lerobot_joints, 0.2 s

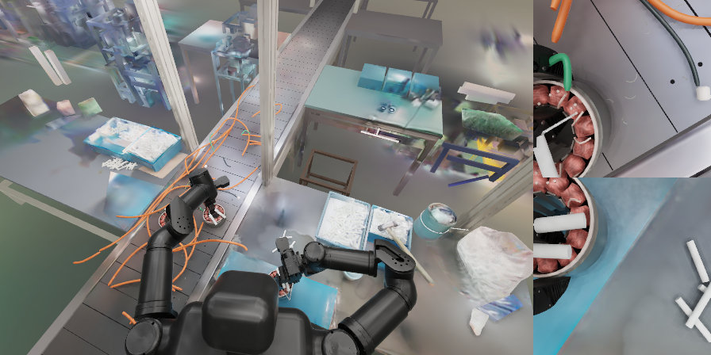R joints 94 -127 -74 -129 -154 28 -72, 271 -131 34, 0 0 -100, 31 -95 0, 31. L joints 84 167 49 -38 62 49 -54, 605 269 26, 0 0 -100, -79 -62 0, 30. Camera -53 -64 1149, 62 4 -78, 7 -100 0
{"right_j1.pos": 93.9, "right_j2.pos": -127.4, "right_j3.pos": -73.8, "right_j4.pos": -129.1, "right_j5.pos": -153.6, "right_j6.pos": 27.9, "right_j7.pos": -72.3, "right_grip.pos": 33, "left_j1.pos": 83.9, "left_j2.pos": 166.6, "left_j3.pos": 49.1, "left_j4.pos": -37.7, "left_j5.pos": 62.1, "left_j6.pos": 49.3, "left_j7.pos": -54.3, "left_grip.pos": 32}

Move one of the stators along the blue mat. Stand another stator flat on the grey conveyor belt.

{"right_j1.pos": 94.5, "right_j2.pos": -128.0, "right_j3.pos": -73.2, "right_j4.pos": -128.4, "right_j5.pos": -153.0, "right_j6.pos": 27.8, "right_j7.pos": -72.1, "right_grip.pos": 55, "left_j1.pos": 84.7, "left_j2.pos": 166.7, "left_j3.pos": 49.3, "left_j4.pos": -37.5, "left_j5.pos": 62.2, "left_j6.pos": 49.1, "left_j7.pos": -53.8, "left_grip.pos": 55}
